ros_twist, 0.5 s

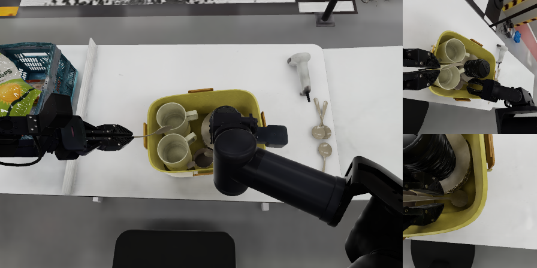R 353 -248 79, 1 0 -100, -100 4 -1, 16. L 357 14 249, 22 -67 -70, -95 -31 0, 4. Camera 141 -202 845, 35 5 -94, -1 -100 -5

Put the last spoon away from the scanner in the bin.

right_twist: {linear: {x: -0.002, y: 0.000, z: 0.079}, angular: {x: 0.00, y: 0.00, z: 0.01}}
right_gripper: {position: 0.017}
left_twist: {linear: {x: 0.000, y: 0.000, z: 0.000}, angular: {x: 0.00, y: 0.00, z: 0.00}}
left_gripper: {position: 0.000}
